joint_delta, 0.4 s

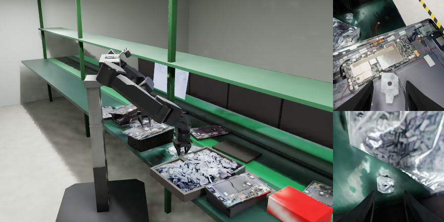R joints -63 46 99 -82 -31 48 40, 387 -273 27, 1 1 -100, 98 21 2, 40. L joints 45 -31 -103 125 36 17 -43, 198 -41 121, 11 -68 -72, -99 -11 -5, 43. Camera 95 -1756 842, 13 93 -34, 99 -13 0

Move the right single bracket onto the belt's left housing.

R504500502500500499500499 L500500500500500500500501
